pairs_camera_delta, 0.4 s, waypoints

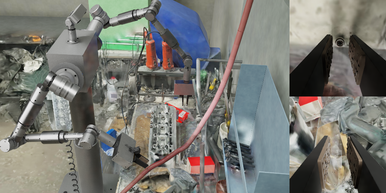R 1 308 1577, 78 55 30, -10 58 -81, 19. L 257 44 2186, 0 82 57, 100 2 -4, 19. Camera 1301, 0 -83 -56

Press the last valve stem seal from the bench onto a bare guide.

R: position x=+0 y=+0 z=+0 grip=+1 | L: position x=-1 y=+2 z=+5 rotation rx=-0.6 ry=+0.6 rz=-0.7 grip=-1
